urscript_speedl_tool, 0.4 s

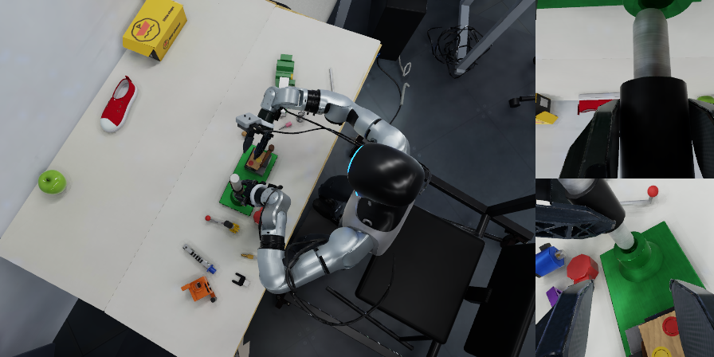R -49 1013 327, -41 45 -80, -68 44 59, 41. L -84 1039 223, -65 69 33, -44 1 -90, 34. Camera 1159, 0 97 24, 100 0 0

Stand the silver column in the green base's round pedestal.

speedl(in_tool([0.000, 0.000, 0.000, 0.00, 0.00, 0.00]), a=5) # right
rq_move(122) # right
speedl(in_tool([0.001, 0.001, 0.000, 0.00, 0.00, 0.01]), a=5) # left
rq_move(255) # left
